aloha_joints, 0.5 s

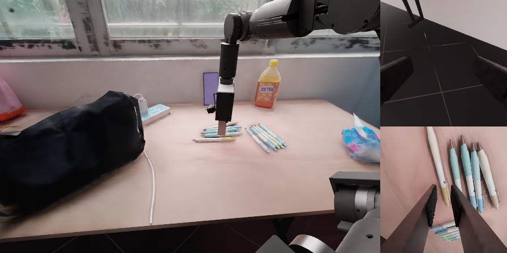R joints 51 84 69 59 9 82 -65, 486 -419 46, -1 0 -100, 70 -71 0, 19. L joints -78 -91 104 -101 19 44 -21, 566 403 -370, 74 1 -67, 1 -100 0, 86. Torso joints 308. Base. Head -35 32. Camera 129 -43 370, 70 -49 -52, -57 -82 0
[-1.362, -1.588, 1.820, -1.763, 0.335, 0.767, -0.368, 1.00, 0.889, 1.475, 1.210, 1.035, 0.151, 1.439, -1.136, 0.22, 0.308, 0.000, 0.000, 0.000, -0.608, 0.558]

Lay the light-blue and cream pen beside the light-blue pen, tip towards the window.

[-1.362, -1.588, 1.820, -1.763, 0.335, 0.767, -0.368, 1.00, 0.864, 1.477, 1.243, 1.008, 0.141, 1.441, -1.215, 0.23, 0.308, 0.000, 0.000, 0.000, -0.606, 0.558]
